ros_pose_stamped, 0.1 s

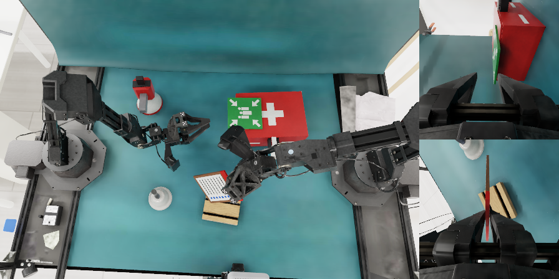R -87 -36 188, -13 49 -86, 75 -52 -41, 4. L 115 40 113, 30 -95 -3, -2 2 -100, 28. Camera -254 9 988, 34 2 -94, 5 -100 0
right_pose: {position: {x: -0.0872, y: -0.0357, z: 0.1881}, orientation: {x: -0.871, y: -0.415, z: -0.047, w: 0.261}}
right_gripper: {position: 0.0045}
left_pose: {position: {x: 0.1152, y: 0.0402, z: 0.1127}, orientation: {x: -0.114, y: 0.707, z: -0.691, w: 0.101}}
left_gripper: {position: 0.0277}

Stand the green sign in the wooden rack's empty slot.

right_pose: {position: {x: -0.1143, y: -0.0275, z: 0.1916}, orientation: {x: -0.849, y: -0.516, z: -0.002, w: 0.111}}
right_gripper: {position: 0.0000}
left_pose: {position: {x: 0.1379, y: 0.0230, z: 0.0947}, orientation: {x: -0.133, y: 0.695, z: -0.695, w: 0.130}}
left_gripper: {position: 0.0282}
